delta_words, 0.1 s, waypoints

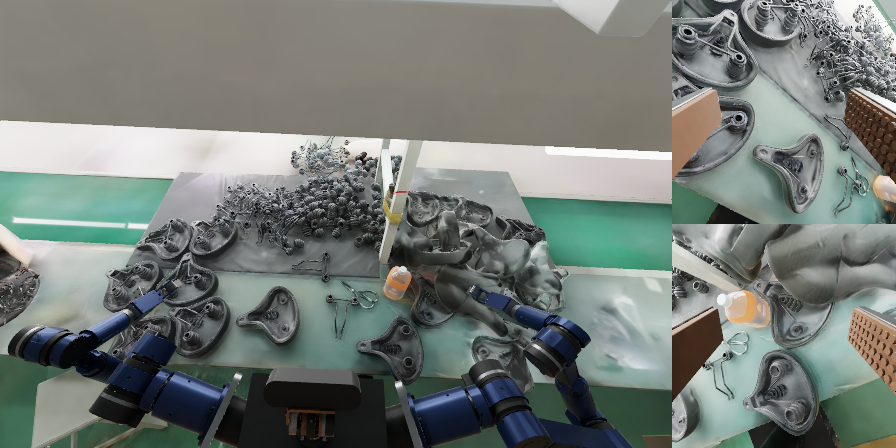R 472 831 362, -3 82 57, 81 35 -47, 75. L -498 841 382, 6 69 72, 75 -50 42, 75. Camera 1224, 2 79 62, 100 -3 0

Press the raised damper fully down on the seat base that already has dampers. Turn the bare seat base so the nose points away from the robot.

R left 14 down 28 near 11 tipnear 9 ccw 1 L right 7 down 11 near 4 tipnear 5 ccw 5 tipright 4
